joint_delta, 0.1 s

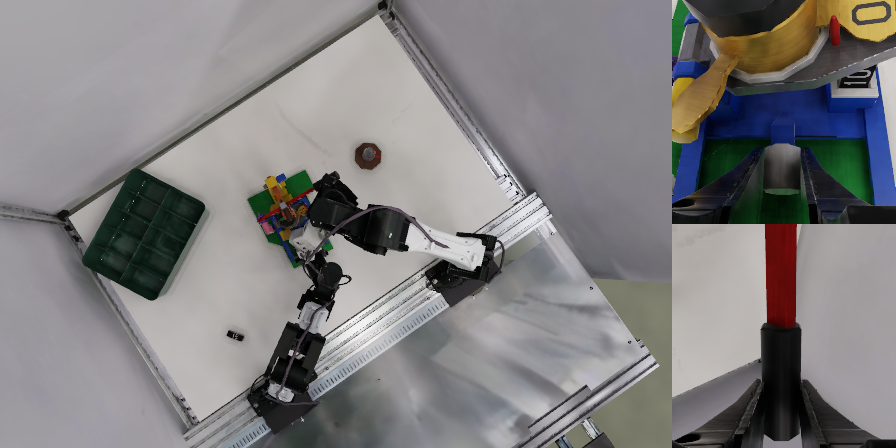R joints 42 103 127 -77 18 -69, 357 -100 357, 64 14 -75, 73 19 66, 20. L joints -58 115 38 52 -49 -19, 323 22 40, 96 -11 -26, -11 -99 1, 18. Camera 205 -15 1425, 6 -4 -100, -56 -83 0

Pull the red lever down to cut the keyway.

R500500500500500500480 L512506514524507509482
